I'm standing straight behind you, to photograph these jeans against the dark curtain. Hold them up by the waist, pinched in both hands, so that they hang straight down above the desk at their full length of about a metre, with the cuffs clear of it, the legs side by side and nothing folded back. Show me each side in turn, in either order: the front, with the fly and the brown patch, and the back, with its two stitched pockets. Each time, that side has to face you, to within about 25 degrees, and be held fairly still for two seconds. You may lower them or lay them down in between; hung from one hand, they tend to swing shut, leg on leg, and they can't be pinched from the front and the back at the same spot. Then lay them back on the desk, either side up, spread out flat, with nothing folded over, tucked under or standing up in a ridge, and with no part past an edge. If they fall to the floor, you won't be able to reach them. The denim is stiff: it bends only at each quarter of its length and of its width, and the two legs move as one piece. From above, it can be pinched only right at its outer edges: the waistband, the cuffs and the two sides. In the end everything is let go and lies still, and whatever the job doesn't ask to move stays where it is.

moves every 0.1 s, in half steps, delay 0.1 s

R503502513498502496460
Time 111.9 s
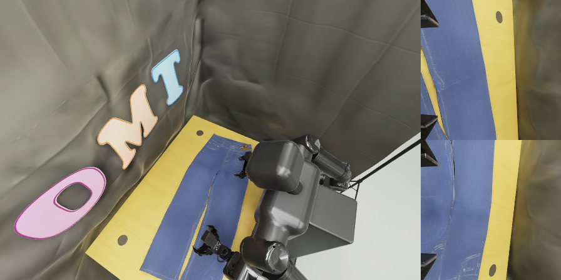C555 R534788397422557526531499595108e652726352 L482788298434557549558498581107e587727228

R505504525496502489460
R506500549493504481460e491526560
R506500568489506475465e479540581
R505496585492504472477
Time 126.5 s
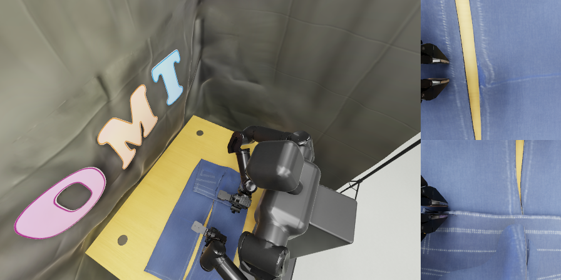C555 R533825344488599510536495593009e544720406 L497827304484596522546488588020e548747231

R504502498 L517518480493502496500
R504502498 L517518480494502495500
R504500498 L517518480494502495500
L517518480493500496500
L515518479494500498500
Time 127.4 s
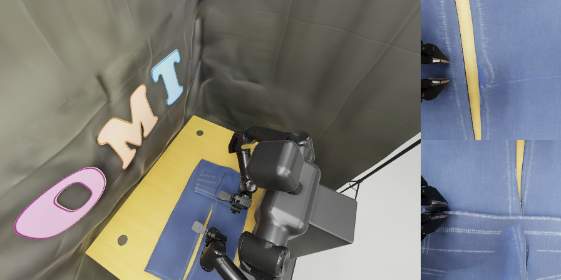C555 R534825343488599510536495593009e545722407 L498827303485596522546488588019e548747230

L514518480493500496500
L514518480493500496500
L514518480494502495500
L514518480495502496500
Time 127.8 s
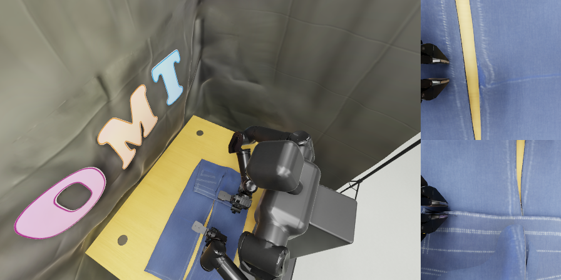C555 R534825343488599510535495593009e545722407 L498827303485596521546488588019e549747231

L514518480495500496500
L514518480493500496500
L514518480493500496500
L514518480493500496500
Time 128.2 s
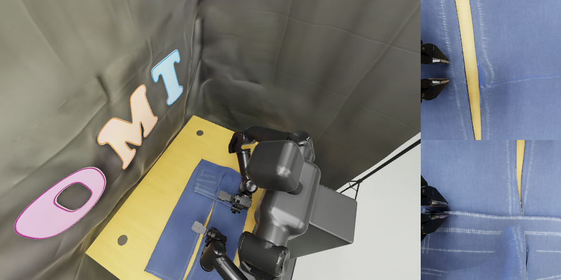C555 R534825343488599510535495593009e545722407 L498827303485596522546488588019e548747230

L514518480494502498500
L514518480495502496500
L514518480493500496500
L514518480493500496500
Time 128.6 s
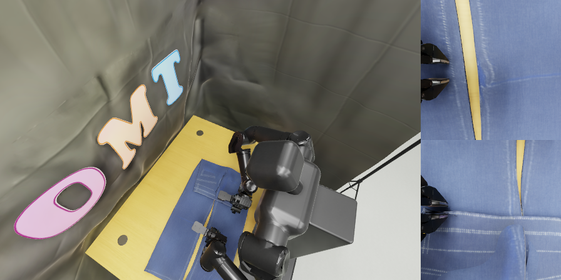C555 R534825343488599510535495593009e545722407 L498827303485596522546488588019e548747230

L514518480494500495500
L514518480494502495500
L513518482494502498500
L513518482494500498500
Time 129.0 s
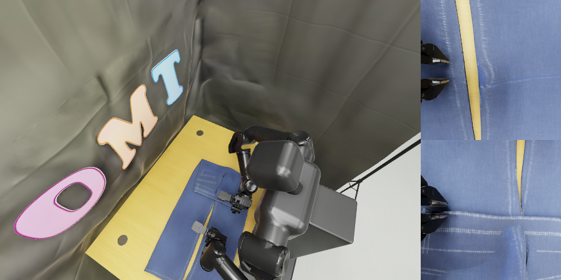C555 R534825343488599510535495593009e545722407 L498827303485596521546488588019e548747231

L514518480493500496500
L513518482494500495500
L513518482495500496500
L513518482494500498500
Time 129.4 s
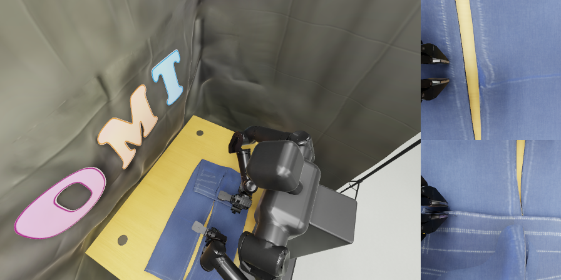C555 R534825343488599510535495593009e545722407 L498827303485597521546488588019e548747231

L514518480494502498500
L513518482493502496500
L513518482493500496500
L513518482495500496500
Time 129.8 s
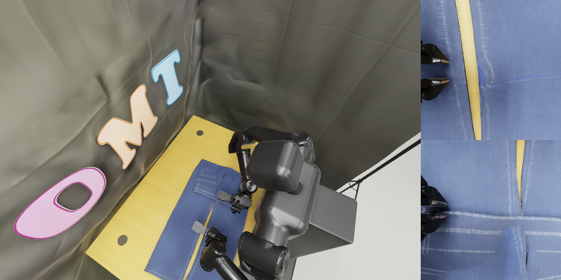C555 R534825343488599510535495593009e545722407 L498827303485597521546488588019e548747230

L513518482495500496500
L514518480495500496500
L513518482493500496500
L513518482493500496500
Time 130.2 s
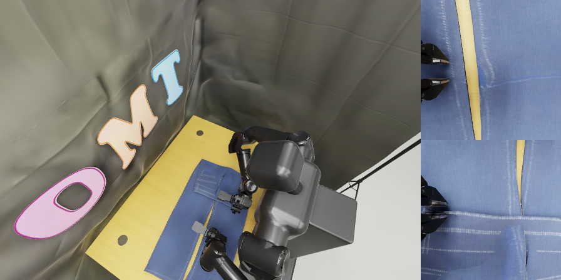C555 R534825343488599510535495593009e545722407 L498827303485596522546488588019e548747230

L513518482494500498500
L513518482495500496500
L514518480495502496500
L514518480494502495500
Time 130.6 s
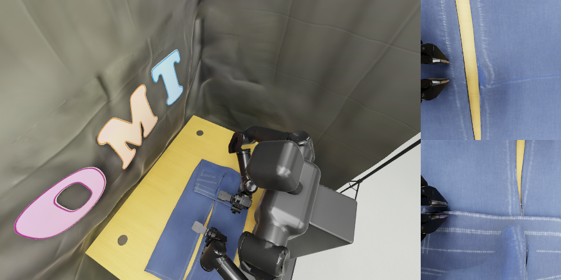C555 R534825343488599510535495593009e545722407 L498827303485596522546488588019e549747231

L513518482493500496500
L513518482493500496500
L513518482494500498500
L513518482495500496500
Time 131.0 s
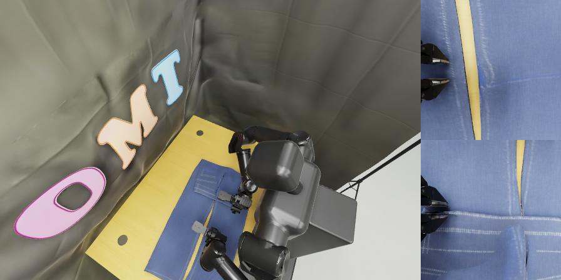C555 R534825343488599510535495593009e545722407 L498827303485597521546488588019e548747231

L514518480495500496500
L514518480493500496500
L513518482493500496500
L513518482494502498500
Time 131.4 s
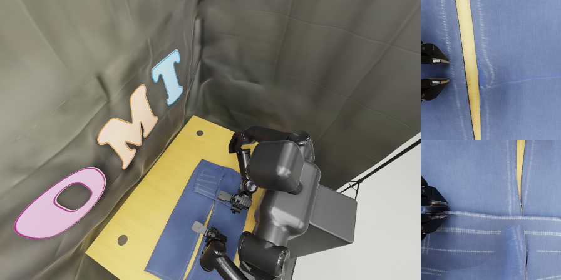C555 R534825343488599510535495593009e545722407 L498827303485596521546488588019e549747230

L514518480495502496500
L514518480494500495500
L513518482493500496500
L513518482493500496500
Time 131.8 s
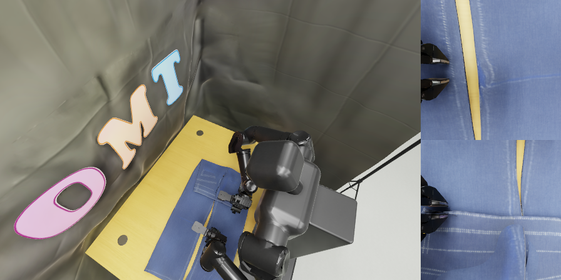C555 R534825343488599510535495593009e545722407 L498827303485596521546488588019e548747230

L513518482494500498500
L513518482495502496500
L514518480495502496500
L513518482493500496500
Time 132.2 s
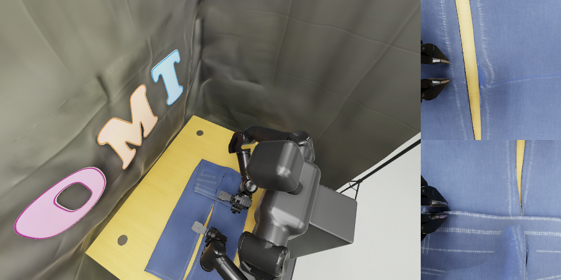C555 R534825343488599510535495593009e545722407 L498827303485596522546487588019e548747230

L513518482493500496500
L513518482494500498500
L513518482495500496500
L514518480495502496500
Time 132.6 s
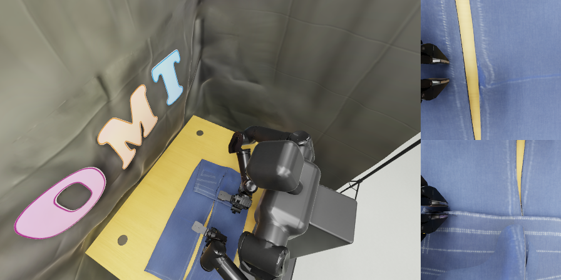C555 R534825343488599510535495593009e545722407 L498827303485596521546488588019e549747231

L513518482493502496500
L513518482493500496500
L513518482494500498500
L513518482495500496500
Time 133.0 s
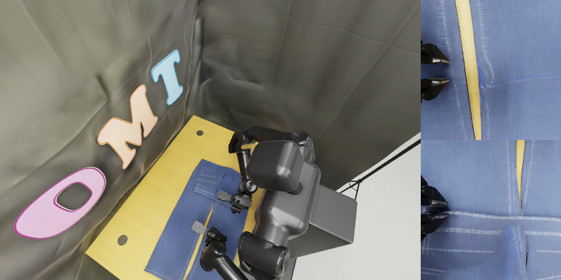C555 R534825343488599510535495593009e545722407 L498827303485597521546488588019e548747231

L513518482495500496500
L513518482494500495500
L513518482493500496500
L513518482494500498500
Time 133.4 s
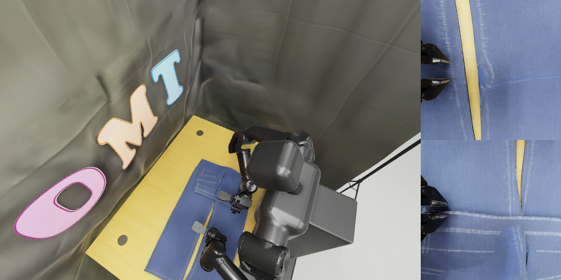C555 R534825343488599510535495593009e545722407 L498827303485597521546488588019e548747230

L514518480494500498500
L514518480495502496500
L513518482494502495500
L513518482493500496500
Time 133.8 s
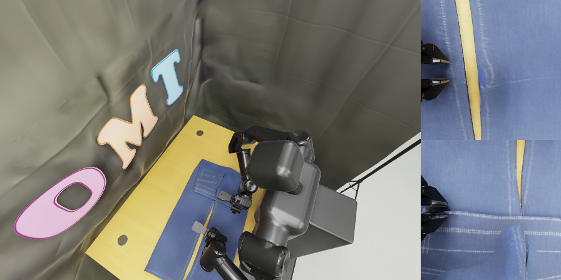C555 R534825343488599510535495593009e545722407 L498827303485596522546487588019e548747230

R500498500500500500535 L513516482493500496524
R500496500500500500535 L513512482494500498524
R495490503500500500527 L511506478494500498517
R485484506500500500509e514498517 L509498474491500498506
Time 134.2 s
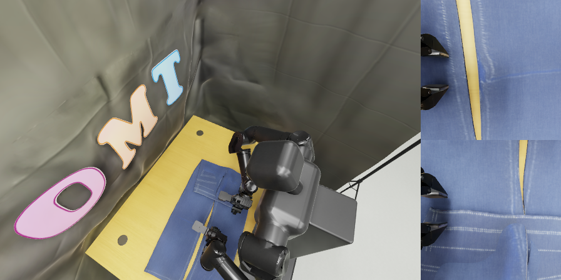C555 R535824343490599510535494594038e545721407 L499826304486596522546487588039e549747231

R459460515e511482530 L507462482493500499500
R441442521 L504428495
R408448532497506510500 L512438523500498500500
R386466543495506512500 L526464537498496499500e505510519
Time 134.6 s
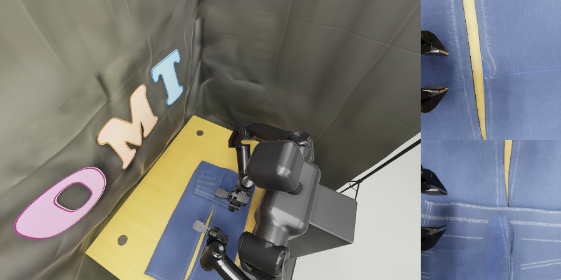C555 R529817346490599509534495594043e546717412 L501818302487598517546491588043e552747232

R374480554495506512500 L543482557498496496500e500510521
R365484559496508515500 L548492561495496496500
R365490562497508513500e495476509 L561496577497496495500
R365492559497508513500e492484501 L566498584497496495500e516516550
